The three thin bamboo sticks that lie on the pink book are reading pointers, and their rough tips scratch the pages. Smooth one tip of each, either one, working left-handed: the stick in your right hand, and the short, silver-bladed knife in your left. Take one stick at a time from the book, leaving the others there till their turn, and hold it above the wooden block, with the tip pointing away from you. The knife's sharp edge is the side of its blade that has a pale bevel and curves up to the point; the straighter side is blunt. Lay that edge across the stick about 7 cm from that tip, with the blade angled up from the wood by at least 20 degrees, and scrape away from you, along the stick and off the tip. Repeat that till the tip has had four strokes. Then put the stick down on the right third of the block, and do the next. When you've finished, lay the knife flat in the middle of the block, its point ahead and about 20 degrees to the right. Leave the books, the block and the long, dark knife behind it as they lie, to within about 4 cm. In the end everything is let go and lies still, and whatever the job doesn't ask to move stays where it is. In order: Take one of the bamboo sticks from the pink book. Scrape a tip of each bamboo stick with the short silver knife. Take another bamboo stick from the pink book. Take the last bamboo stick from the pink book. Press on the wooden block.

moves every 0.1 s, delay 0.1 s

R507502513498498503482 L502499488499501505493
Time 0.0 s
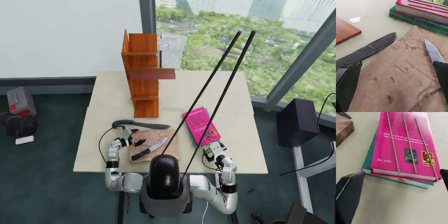C559 R562762350474549583588477542082e574753275 L466774371582525551556482419082e434766301

R515504525496496505482 L504498475499502511493
R517505529495496506491 L505496472499503513495
R519508529494496506482 L507492472500504513491
R519508529494496506482 L506493472499503513492
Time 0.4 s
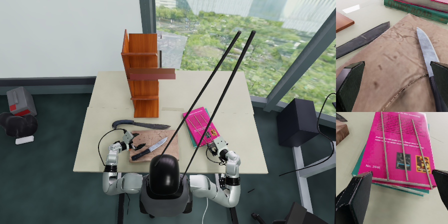C559 R567762358468551580587484546061e578751282 L467774363579535549556487418074e431764296

R519507528494496506490 L506494472499503512495
R513506516496498504500 L504495482500502508500
R510505513497498503483 L503496486500502506492
R508502513498498502483 L502497487499501506493
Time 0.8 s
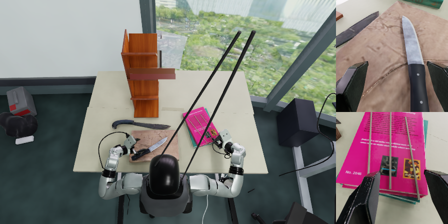C559 R572765366461553575586493550043e580748292 L469773355576545547555494417066e429761290

R509499515498498502490 L502498486499501506500
R508501512498498501500 L501498488499501505500
R507500510499498501500 L500499490499501504500
R506500509499498501500 L500499492499500504500
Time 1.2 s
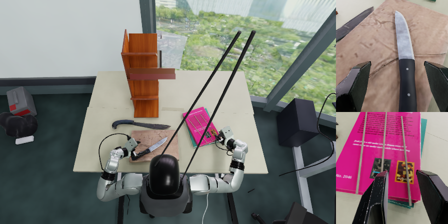C559 R575765370458554573586497552030e581746298 L469772351574550545554497416061e428760288

R505498508 L500500492499500504500
R505498508500499500500 L500500492499500504500
R505497508500499500500 L500500492499500504500
R504497506 L500500494
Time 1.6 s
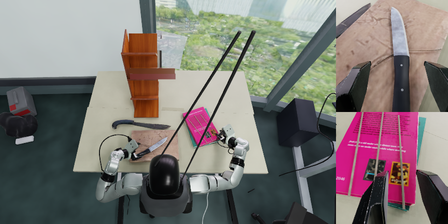C559 R577766372456554571585500553030e580745301 L469772348572554545553499415061e427759287

R502496504 L500501496
R501495502 L499501499e496494498
R500494503 L499502499e496494498
R500493503
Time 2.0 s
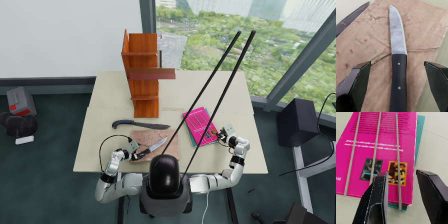C559 R578767373456555571585501553030e580745303 L470771347570555545553501415061e426758286

R500493503 L499502499
R499495502
R499497501
R500498500
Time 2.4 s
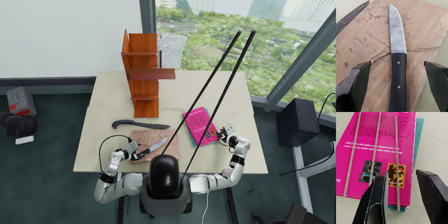C559 R578766374456554571585500553030e580744303 L469772347570555545554500416061e426757286

hold
hold
hold
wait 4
R492508510503500502500 L507510504500501500493
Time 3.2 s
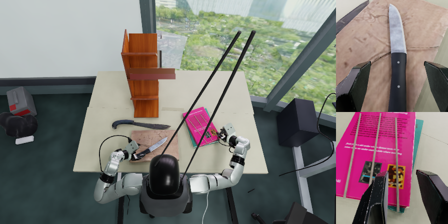C559 R578765374456554571585499553030e580745304 L469772347570555545554500416061e426757286

R486516519506500504500 L514520507500501500493
R486516519505500504500 L513520507
R490517516503501503500 L511518504500501500495
R491515515504501503500 L508514504500501500495
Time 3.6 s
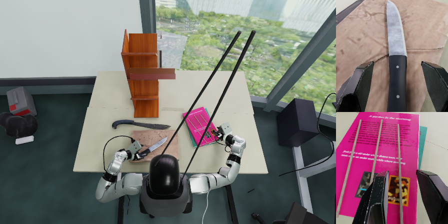C559 R574769379453548574584499554030e577748307 L473777348571555543553499415054e427759287

R489515515504501504500 L507513504
R491513512503500502500 L506511504
R492509509502500501500 L505508503
R494510506 L503506502
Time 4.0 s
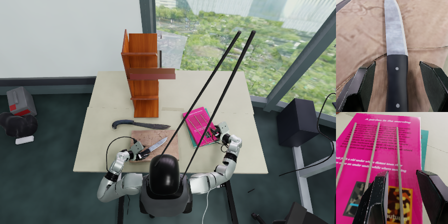C559 R571773384453543577585499553030e575751310 L475782349571556542552498415050e428760288

R495510504 L502505502
R495510504500500501500 L502506502
R495510504 L502507501
R495510504501499501500 L501506501e499499498
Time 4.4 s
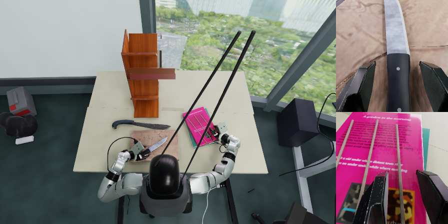C559 R571776385453542578585499552030e573751312 L475784349571556543552498415050e429761288

R495509504 L501506500e499498498
R495507502 L501503500
R495504501 L502502499
R495502500 L501502499
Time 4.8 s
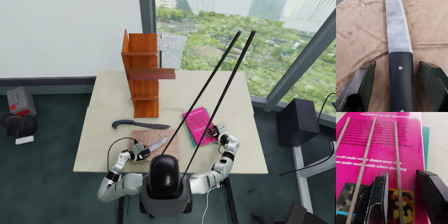C559 R571778386454541579586498551030e572752313 L475785350571555544552500415050e428761287

R495502500 L501502499
R495502501 L501502498
R496503500 L501502498
R497502500 L501502499
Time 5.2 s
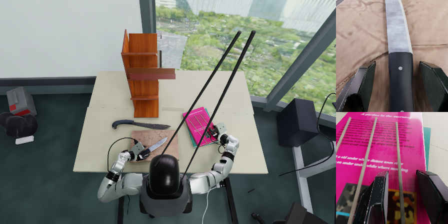C559 R570778386453541578585498552030e572752313 L475785350571555544552500415050e428761287

R498502500 L501502499
R498502500 L500502499
R498502500 L500502499
hold
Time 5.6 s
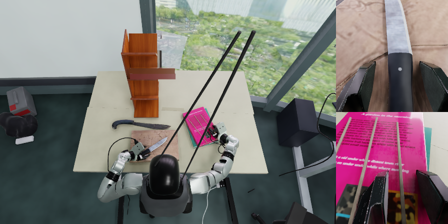C559 R570778386453541578585498552030e572752313 L476785350572555544552500415050e428761287

hold
R499501500499500501470 L500501499500500500460
R499501500499500501470 L500501499500500500460
R503501500500502500484 L499501500500499501464
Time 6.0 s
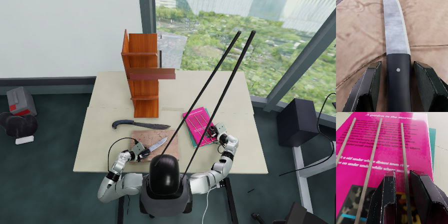C559 R568778386451540577584499554009e572752314 L476785350572554543552500414032e429761287

R504501500 L499501500500499501474
R504501500 L499501500500499501474
R503501499 L499501500500500500474
R491489494 L500484501501500501490
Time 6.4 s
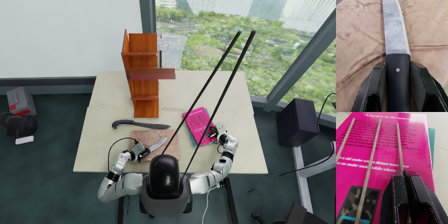C559 R569778386452540578585499553002e572753313 L476785350572554543552500415027e428761287

R479478488 L501468502502501501490
R465476483500500500498 L507466505507503502490
R457475486503500502498 L515469510515507503490
R461478489505501502498 L515481510515507504490
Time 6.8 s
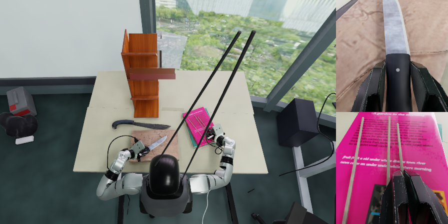C559 R563776381455544578587500550002e573756305 L476779350570556544551503414027e427759290

R462483488504502502498 L515484510516508505490
R462487486504503501498 L516485511516508504490
R462489486504503501498 L516485511517508504490
R462489485503503500498 L516485511517508505490
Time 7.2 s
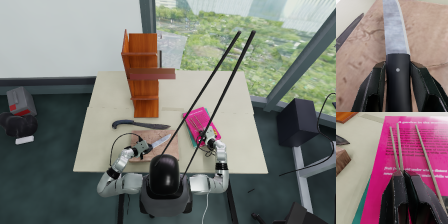C559 R550774377458543580589501546002e570761298 L481776353571554546544517412027e427759294

R461490484503504500498 L516484512517508505490e497495515
R461493483502503501498 L517484511517508505490
R460495482502503501498 L517485510517508504490
R460495482502503500498 L517485511517508504490
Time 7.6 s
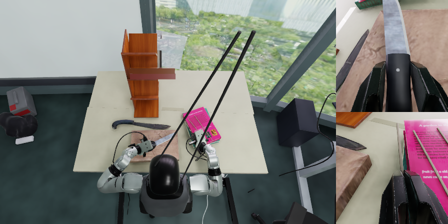C559 R538772372464541584592500539002e564766295 L486773356571551549536534413027e427759299

R460495482502502500498 L516484511517507504490
R460495482502502500498 L516484511517507504490
R459496481502503500498 L517484511517508504490
R461496482502503500498 L516484511516508504490
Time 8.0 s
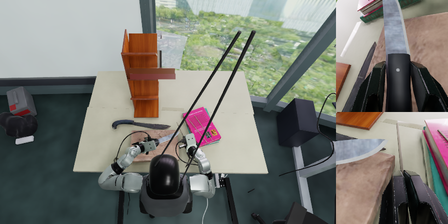C559 R525772367468541585594501534002e556771294 L490771359572547551527549417027e428759303

R464496483502502500498 L515485510515507504490
R468496485502501500498 L513486508513506503490
R472496487502501501498 L512486507513506502490
R476495489 L511487506511505501490
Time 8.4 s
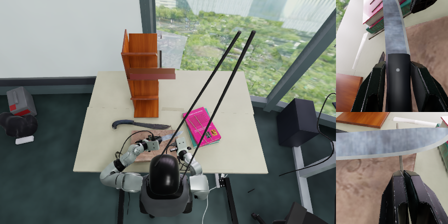C559 R515772362473541587595500530002e548774292 L494769362573544552519561423027e429759307

R479494491502500502498e493501500 L510487505510505500490
R482493493e495501501 L509487505509504500490
R483493494502498503498 L507487504508503500490
R486493496502498503498 L507489504508503500490
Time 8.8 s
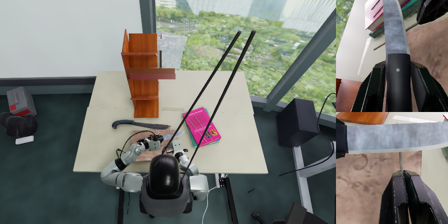C559 R511773360477542588597498526002e545774291 L496768364574542553515566426027e430759309

R490493498502498503498 L507493504508504500490
R492493499502498503498 L509495505509504500490
R492493499502498503498 L509495505509504500490
R492493499502498503498 L509493504509504500490
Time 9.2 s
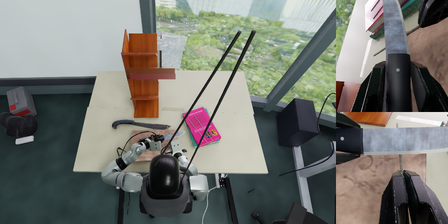C559 R510773359477542588596498526002e545774291 L497769364574542553512569429027e430759310

R494494499502498502498e504499504 L506491503507503499490
R497496500e505499504 L505488502506503499490
R497498499 L505487502505502498490
R498499500 L504488502504502498490
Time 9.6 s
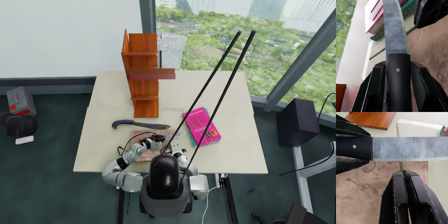C559 R509771359476540589596498527002e545774292 L498770365574540553511571431027e431759310

L504489501504502498490
L503491501504502499490
L502493501
L501496501
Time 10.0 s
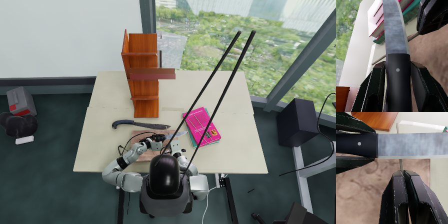C559 R508771359474539588596500528002e545774292 L499768365576538553510573433027e431759311

L500498501
hold
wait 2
L496510511499499500490
L492520521499498501490
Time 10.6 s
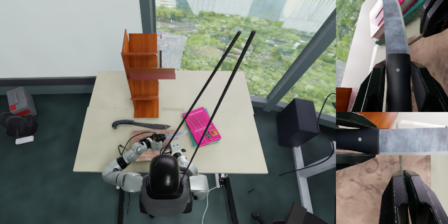C559 R508771359474539588596499528002e545774292 L499768366576537553510574434027e431759311

L493519518
L493512517499494501490
L491507519498490501490
R499498500 L488506524497486501490
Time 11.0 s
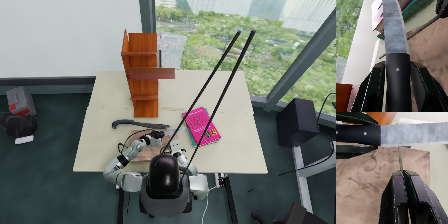C559 R508772359475540588596499528002e545774292 L497771372574536557513575435027e433760313

R499498500 L487506525497485501490
R500498500 L487506525498485501490
L487507525498485501490
L487507525498485501490
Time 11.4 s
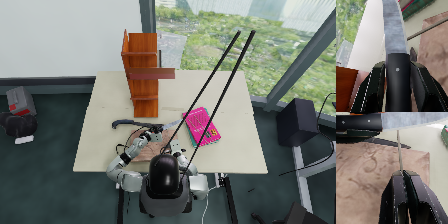C559 R508771359475540588596499528002e545774292 L494771381564536568524574437027e436761316

L488507525497485501490
L490493517498489502490
R500503499 L494477510499495501490
R500503499 L502479488499505501490
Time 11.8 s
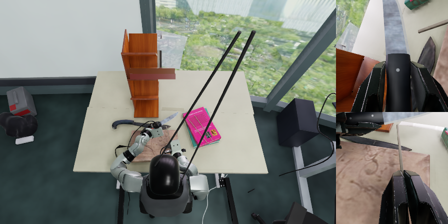C559 R508771360474539589596500528002e545774292 L491770388553538576532574440027e439762319

R501502500 L509488472499513500490
R501502500 L510497473499512500490
R501502500 L513498471500514499490
L515500467500516499490
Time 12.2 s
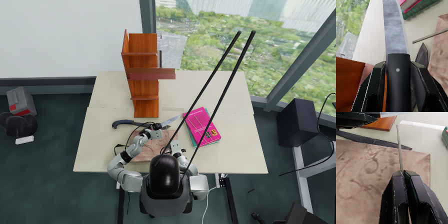C559 R508771359474539588596499528002e545774292 L493766382560539570525574438027e436760318

L513502468499515500490
L514506471500516500490
L513512473499516500490
L507519484499511500490
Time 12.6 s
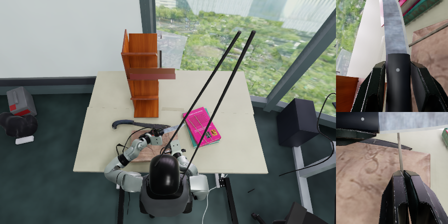C559 R508771359474539588596499528002e545774292 L497767372571538559514575435027e433760314

L502522498498505500490
L495516513498495500490
L492510520499490500490
R500498500 L489507524498486500490
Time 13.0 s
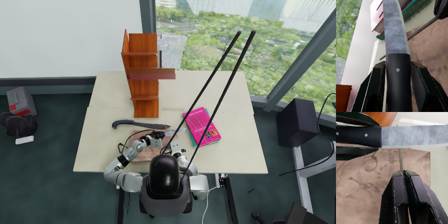C559 R508772359475540588596499528002e545774292 L498771372574537556512574434027e433760312

R500497501 L487506526498485501490
R499497501 L487506526498484501490
R499498500 L487506526498484501490
R499498500 L488506525498485501490
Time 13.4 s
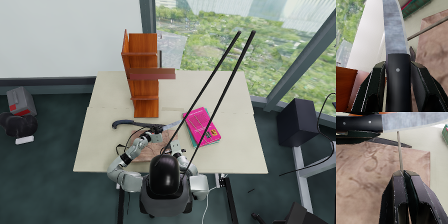C559 R508772359475540588596499528002e545774292 L494772381564537568524574437027e436762315

L487506526498485501490
L490492518498490501490
L494476510499495501490
L503477489500505501490
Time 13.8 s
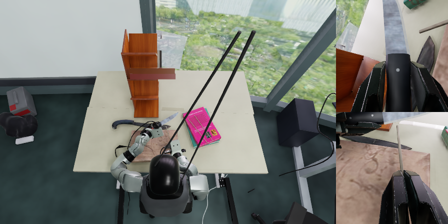C559 R508771359475539588596500528002e545774292 L491770388553539576532574440027e439762319

L510488471499513500490
L509497473499512500490
L513498471499514499490
L515500467499516499490
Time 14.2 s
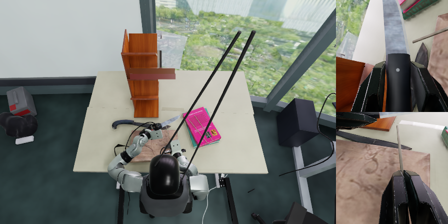C559 R508771359475539588596500528002e545774292 L493766382560539570525574438027e436760317

L513502468499515499490
L513506471500515499490
L513512473500516500490
L508518485499511500490
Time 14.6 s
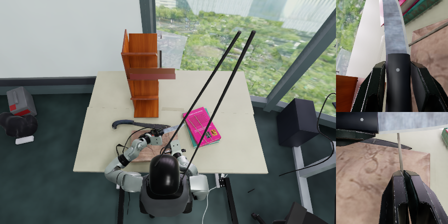C559 R508771359475539588596499528002e545774292 L497767372571538559515574435027e433760313

L503522498498505500490
L495517512498495500490
L491510519499490500490
L488508524498486501490
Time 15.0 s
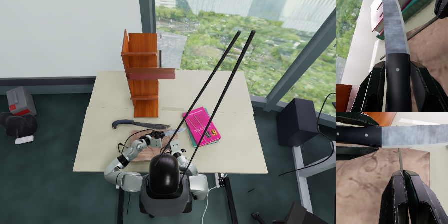C559 R508772359475540588596499528002e545774292 L498771372574537556513575435027e433761312

R500498501 L487507526498485501490
R500498501 L487507526498485501490
L487507525497485501490
L487507525497484501490
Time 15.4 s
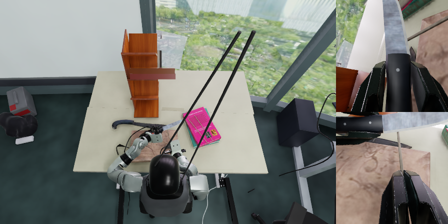C559 R508772359475540588596499528002e545774292 L494771381564537568524574437027e436763315

L488507525498484501490e515506510
L491494518498489501490
L494476511499495501490
L501476490500505501490
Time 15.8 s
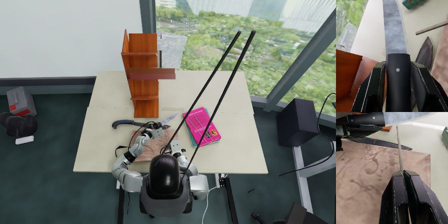C559 R508771359474539588596499528002e545774292 L492771388553539576532573440027e440764318

L509486471499513500490
L510496473499512500490
L513497471500514499490
L515501466499516499490
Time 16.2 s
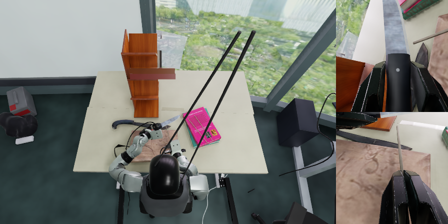C559 R508771359474539588596499528002e545774292 L493766382560539570525574438027e437762317

L513502468499515500490
L514505471500516500490
L513512473500517500490
L508519484499512500490
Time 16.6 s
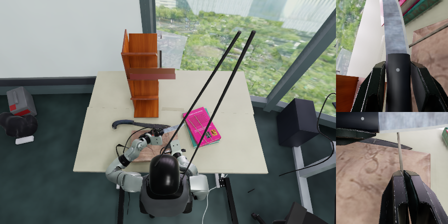C559 R508771359474539588596499528002e545774292 L497767372571538559514574435027e434762313

L503522498498505499490
L496517512498495499490
L492511519498490500490
L489508523498486501490
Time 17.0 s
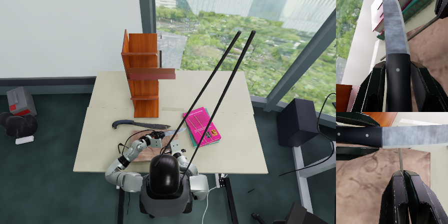C559 R508772359475540588596499528002e545774292 L498771372574537556513575435027e434762312

R499498501 L487507525498485501490
R499498500 L488508525498485501490
L487508526497485501490
L488508525497485501490
